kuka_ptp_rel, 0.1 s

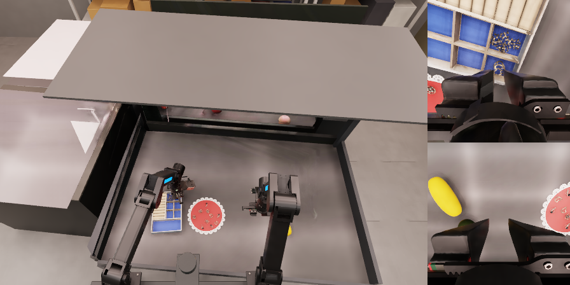R joints -8 125 54 -19 -1 -7, 298 -289 194, -2 0 -100, 1 100 0, 29. L joints -16 176 124 -36 1 55, 460 115 35, 0 -3 -100, 94 34 -1, 17. Camera -93 -47 1344, 57 -2 -82, -1 -100 2

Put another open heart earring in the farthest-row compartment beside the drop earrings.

R: GRIP(30.5)
L: PTP_REL {A1 -0.01, A2 0.04, A3 0.18, A4 -0.15, A5 0.01, A6 0.00}
L: GRIP(10.2)
